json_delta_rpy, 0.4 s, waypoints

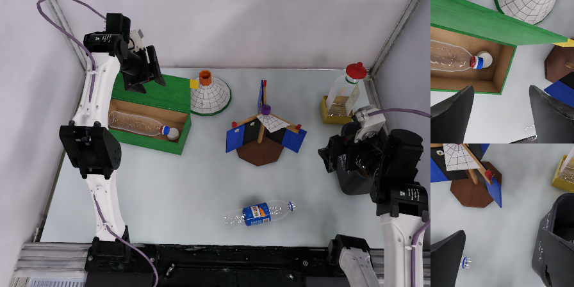R 243 -272 270, 84 33 -42, 37 -93 0, 90. L 474 238 234, 46 -28 -84, 8 -93 36, 61. Camera -180 27 983, 51 2 -86, 2 -100 -1

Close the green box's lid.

{"right": {"position": {"x": 0.0, "y": 0.0, "z": 0.1}, "grip": 1.00}, "left": {"position": {"x": 10.8, "y": -42.4, "z": 28.0}, "rotation": {"roll": 10.7, "pitch": -17.0, "yaw": -37.0}, "grip": 0.65}}
